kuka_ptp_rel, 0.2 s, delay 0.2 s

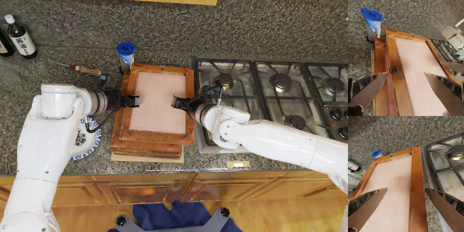R joints 24 -69 -24 -89 161 -3 -47, 627 34 161, 72 22 -65, -3 -93 -35, 85. L joints -11 -36 8 -60 -96 54 -31, 644 224 158, 49 -58 -64, -41 -81 42, 85. Camera 151 199 878, 50 -14 -86, -10 -99 11

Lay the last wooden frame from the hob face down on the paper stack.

R: PTP_REL {A1 -1.66, A2 -0.66, A3 -0.73, A4 0.08, A5 -0.98, A6 -1.57, A7 0.90}
R: GRIP(84.6)
L: PTP_REL {A1 1.60, A2 0.65, A3 0.47, A4 -0.35, A5 0.29, A6 -2.25, A7 -0.53}
L: GRIP(85.2)
